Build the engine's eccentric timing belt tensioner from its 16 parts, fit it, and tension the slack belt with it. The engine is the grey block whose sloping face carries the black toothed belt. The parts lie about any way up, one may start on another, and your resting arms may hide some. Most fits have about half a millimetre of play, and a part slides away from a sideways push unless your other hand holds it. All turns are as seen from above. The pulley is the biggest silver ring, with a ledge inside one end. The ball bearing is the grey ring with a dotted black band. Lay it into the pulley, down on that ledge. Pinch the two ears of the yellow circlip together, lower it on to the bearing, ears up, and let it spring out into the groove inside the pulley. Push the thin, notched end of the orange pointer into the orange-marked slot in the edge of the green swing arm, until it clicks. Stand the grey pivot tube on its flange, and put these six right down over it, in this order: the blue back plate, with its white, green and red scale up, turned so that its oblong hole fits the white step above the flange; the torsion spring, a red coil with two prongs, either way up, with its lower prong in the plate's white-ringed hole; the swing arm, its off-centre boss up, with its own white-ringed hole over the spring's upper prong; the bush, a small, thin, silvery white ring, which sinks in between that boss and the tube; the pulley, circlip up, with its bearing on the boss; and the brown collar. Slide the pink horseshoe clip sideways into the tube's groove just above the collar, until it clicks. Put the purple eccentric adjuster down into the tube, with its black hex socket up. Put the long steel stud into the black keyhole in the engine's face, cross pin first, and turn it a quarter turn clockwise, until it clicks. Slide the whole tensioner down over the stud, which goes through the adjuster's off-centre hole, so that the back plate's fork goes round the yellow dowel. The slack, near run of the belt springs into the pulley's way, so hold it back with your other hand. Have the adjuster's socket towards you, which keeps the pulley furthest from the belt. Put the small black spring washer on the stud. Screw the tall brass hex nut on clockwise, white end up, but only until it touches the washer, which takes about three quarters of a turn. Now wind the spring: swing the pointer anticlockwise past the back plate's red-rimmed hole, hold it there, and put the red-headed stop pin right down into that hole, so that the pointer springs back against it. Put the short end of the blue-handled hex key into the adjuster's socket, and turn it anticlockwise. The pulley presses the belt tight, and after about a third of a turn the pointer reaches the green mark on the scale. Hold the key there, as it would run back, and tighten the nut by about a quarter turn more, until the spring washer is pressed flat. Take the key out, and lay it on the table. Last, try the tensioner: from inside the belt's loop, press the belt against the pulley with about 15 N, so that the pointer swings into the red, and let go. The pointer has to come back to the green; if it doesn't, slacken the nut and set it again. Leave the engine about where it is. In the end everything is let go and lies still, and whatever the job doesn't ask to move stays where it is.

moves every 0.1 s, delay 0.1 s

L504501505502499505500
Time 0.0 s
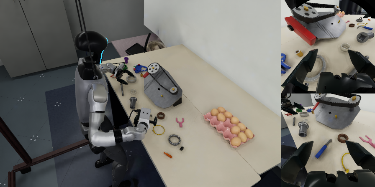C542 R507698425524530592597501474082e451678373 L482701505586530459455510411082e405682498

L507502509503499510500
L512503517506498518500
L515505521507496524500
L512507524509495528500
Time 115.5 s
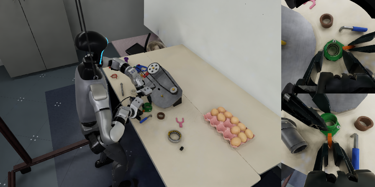C542 R499711442554560559573502431010e465675374 L509710452537578450418503443047e460663500

R502501502
R501500502
R501500502 L499501498
R501501502
R502501501
R502501502
R501501502
R501501502
R501500502
R501501502
R501501502
R501501502
R501500502
R502501503 L498500498
R503501503 L498500497
R503501504 L497500497
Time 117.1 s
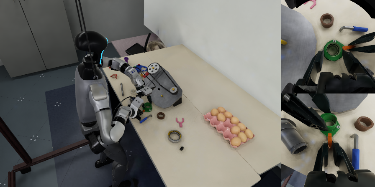C542 R500711443554560559573502431009e465675374 L509710452538578450418503442047e460663500

R503501504 L497501496
R503501503 L496501495
R503501503 L496501495
R502501503 L496501494
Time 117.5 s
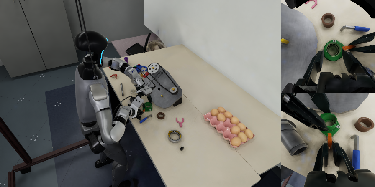C542 R500711443554560559573502431009e466675375 L509710453539578451419504442047e460663500

R502501502 L496501494498502502490
R502501502 L496501494498502502490
R502501502 L495501494498502502490
R502501502 L496501494498502502490
R502501502 L496501494498502502490
R502501502 L495501494498502502490
R502501502 L496501494
R502501502 L496501494
R502500502 L496501494
R502501502 L496501494
R502501502 L496501494
R502501502 L495501494
R501500501500500500515 L497501495
R500500500500500500515 L498501496
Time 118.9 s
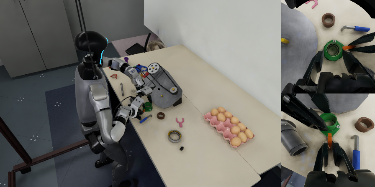C542 R500711443554560559573502431011e466675375 L509710453538578451419503442047e460663500

R500501500500500500511 L500500498
L504500503
L504500504
L504500504
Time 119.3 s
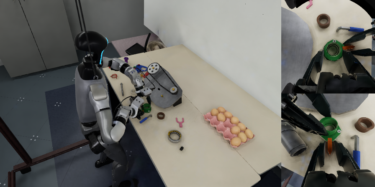C542 R500711443554560559572502431022e466675374 L507710450535578448417500444047e460663500

L504500504
L504500504
L504500504
L504500504
L504500504
L504500503
L503500503
L504500503
L504500503
R495496495 L504500504
R491491491 L503500503
R486485487 L503500503
R485481488 L503500503
R487479491504500498500 L503500503
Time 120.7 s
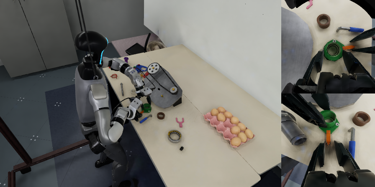C542 R495711437553564556572500431023e463670370 L507710450535577447417500444047e460663500

R490478495505500497500 L503500504
R496483500505500497500 L503500503
R502486505505500497500 L502500503
R504490506504500497500 L502489503
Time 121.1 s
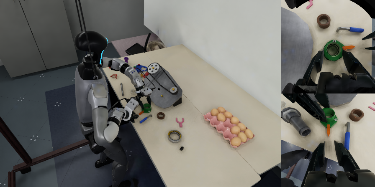C542 R492708434553563556572501430023e460665367 L507710450535577447417500444047e460663500

R502492505503499498500 L502479503
R502492506503499498500 L502467505499498498490
R502492505503500498500 L504457504496498496490
R501492506504500498500 L498461522489495495490
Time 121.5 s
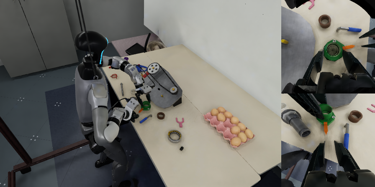C542 R492707434553563556572501431023e461665367 L506704453535579450418500443047e457660504

R501493505504500499500e505496500 L493466539483493493490
R501493505503500499500e506496500 L488473554482492490490
R501494505503500499500 L487474554484494487490
R500494505503500499500 L487479559491496487490
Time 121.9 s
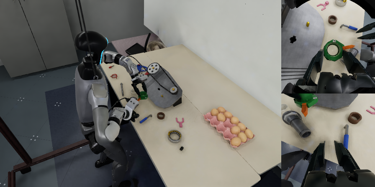C542 R493707434554562557572500431023e462664367 L501699470542570442425491434047e445658514

R501494505503500499500 L488483562497497487490
R500486509506496499526 L486490565505500491490
R499477513510491499526 L484497568510501495490
R497462520515484498514 L485503562513502499490e485494501
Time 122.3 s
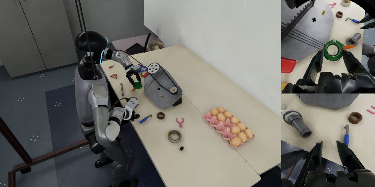C542 R492706435552562559574501433040e463662367 L493698492548566443428493431047e429654519

R496452525519479498500 L485508558514503503490e492499500
R494452528514475500500 L491511545512502503490
R493456529508473502500 L495512535510502501490
R491470525496475506500 L498516520506501499490
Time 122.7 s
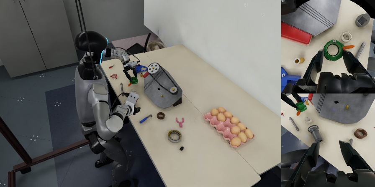C542 R491694441534554577589509455048e467651366 L487704509542575450426497433047e426653519

R489485519487479508500e532496518 L500518512504501499490
R486506514485480507500 L503513507503500498490
R482524510486480506500 L504508506503500497490
R488532508498485500500 L503503506502499497490
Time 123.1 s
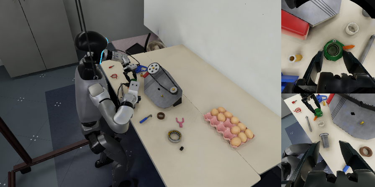C542 R487688449508562578598510481048e477650371 L486710511541577451425498434047e427657519

R498529509510490492500 L501502506
R504519510516494489500 L499502506
R507507514517494487500 L499502505
R505499510511496490500 L499502505
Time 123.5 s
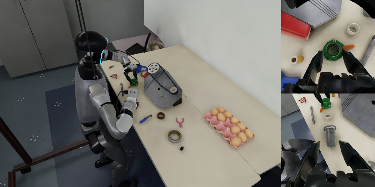C542 R485700451501556583600508494048e476661372 L487710512542576451424500435047e427657519

R503495507506497494500 L499502505
R502492505504498496500 L499502505
R502493505503499498500 L499502505
R502492505503499498500 L499501505
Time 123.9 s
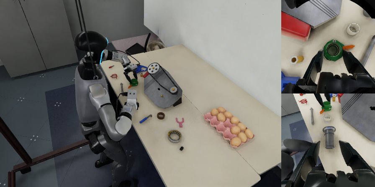C542 R485701452501553585600504496048e474663372 L487710512542576451424500435047e427657519

R501493504503499498500 L499502505
R501493505503499498500 L499502505
R501493505503499498500 L499501505
R501493504503499498500 L499502505
R502492505503499498500 L499502505
R502492505503499498500 L499501505
R502492504503499498500 L499502505
R502492504503499498500 L499502505
R502492505503500498500 L499501505
R502492505503500498500 L499502505
R502492505503499498500 L499502505
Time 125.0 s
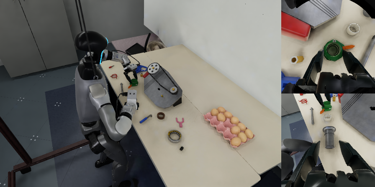C542 R485701452501554584600504496048e474663372 L487710512542576451424500435047e427657519

R501492505504499498500 L499501505
R501492505504499498500 L499502505
R501492505504499498500 L499502505502499501515
R502492505503499498500 L499501505502499500515
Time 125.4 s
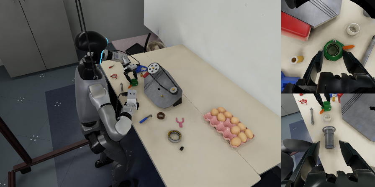C542 R485701452502553584600504496048e474663372 L487710512542576451424500434049e427657519

R502492505503499498500 L499501505502499500513
R501492505503499498500 L501498505
R501492505503499498500 L501498506
R501492505503499498500 L500498506
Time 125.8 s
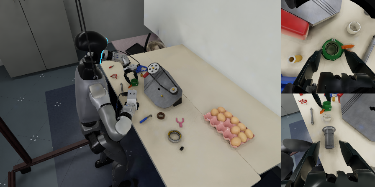C542 R485701452502554584600504496048e474663372 L486711512541577451424499434061e427657518

R501492505503499498500 L500498506
R501492505503499498500 L501498505
R501492505503499498500 L501498506
R501493504503499498500 L500498506
R501493504503499498500 L500498506
R501493504503500499500 L500498506
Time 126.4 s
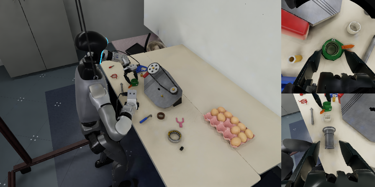C542 R485701452501553585600504496048e474663372 L486711512542577451425499434061e427657518

R501494504 L501498506
R501494503 L500498506
R501494503 L500498506
R501494503 L501498505
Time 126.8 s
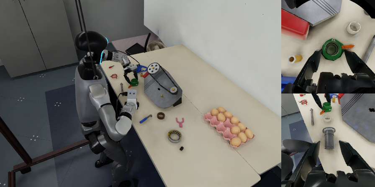C542 R485701452502553585600503496048e474663372 L486711512542577451425499434061e427657518

R501495503 L500498505
R501495503 L500498506
R501495503 L501498506
R501495503 L500498506
R501495503 L500498505
R501495503 L501498505
R501496502 L500498506
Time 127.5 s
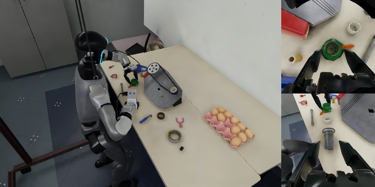C542 R485700452502552585600503496048e474663372 L486711512542577451425499434062e427657518

R500497502 L500498506
R500498501 L501498505
L500498506
L500498506
L501498505
L501488506
L500478506
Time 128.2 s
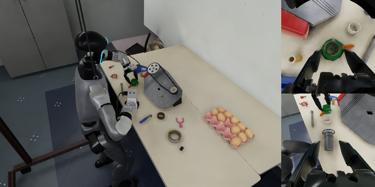C542 R485700453502551586600502496048e474663372 L486711512541577452425499434062e427657519

L502464505501498498474
L506454504500497497474
L507458510500487496486
L508466516500478496500
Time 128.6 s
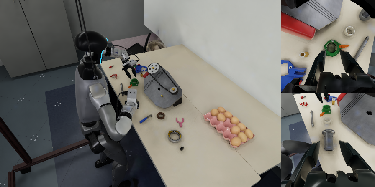C542 R485699453502551586600502496048e474663372 L486700514543579455429499430036e425651520

L509478521500471496500
L510487523500468496500
L509491526500467496500
L509491527501467495500
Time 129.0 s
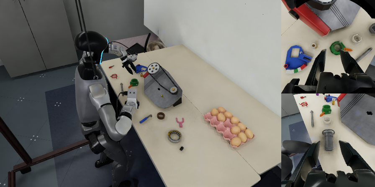C542 R485699453502551586600502496048e474663372 L487697520555578471454500411036e422647520

L509490527502467495500
L508490527502466496500
L508490528501466496500
L508491527501466496500
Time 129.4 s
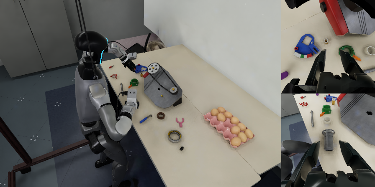C542 R485699453502551586600502496048e474663372 L489697529563577497492502400036e421648520

L507491528501466495500
L506491530501466496500e507515499
L506490530501466495500e510518499
L505489531502465496500
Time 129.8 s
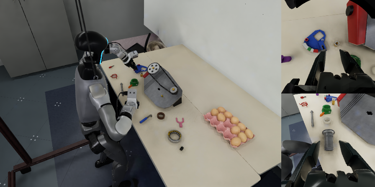C542 R485699453502551586600502496048e474663372 L491698536561577521531502405036e424652519

L504497530502469496500
L504509525502473496500
L502514520502481496500
L501514516503488497500
